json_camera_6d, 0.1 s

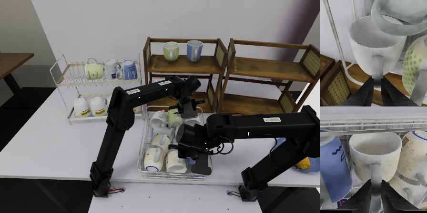R 89 191 677, -31 49 81, -95 -21 -23, 13. L 149 25 875, 33 45 83, -94 19 27, 13. Camera 704, 0 -76 -65
{"right": {"position": [0.089, 0.191, 0.677], "rotation": [-0.059, 0.845, -0.531, -0.949, -0.213, -0.233], "gripper": 0.013}, "left": {"position": [0.149, 0.025, 0.875], "rotation": [0.034, 0.871, -0.491, -0.943, 0.190, 0.272], "gripper": 0.013}}

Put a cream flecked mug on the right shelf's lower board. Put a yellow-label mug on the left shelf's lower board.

{"right": {"position": [0.089, 0.184, 0.671], "rotation": [-0.060, 0.846, -0.529, -0.948, -0.214, -0.234], "gripper": 0.000}, "left": {"position": [0.149, 0.019, 0.869], "rotation": [0.032, 0.871, -0.490, -0.945, 0.186, 0.269], "gripper": 0.000}}
